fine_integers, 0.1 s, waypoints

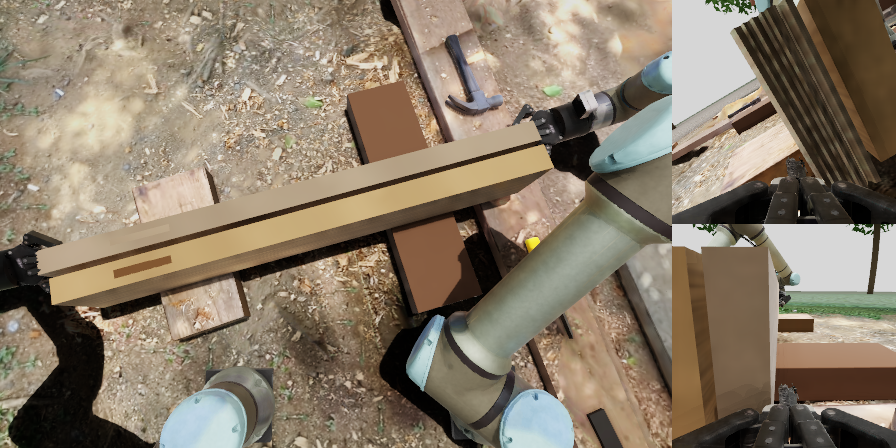R 534 -315 92, -25 95 -17, 97 25 0, 0. L 303 558 96, 26 -95 -18, -86 -15 -49, 0. Camera 168 47 858, 24 0 -97, -1 -100 0
53415,-31506,9245,-11278,-14601,-9455,0,30264,55850,9584,12832,-16585,16226,0

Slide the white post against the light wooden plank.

52774,-31732,9255,-11270,-14623,-9425,28,29512,55682,9538,12798,-16576,16204,0
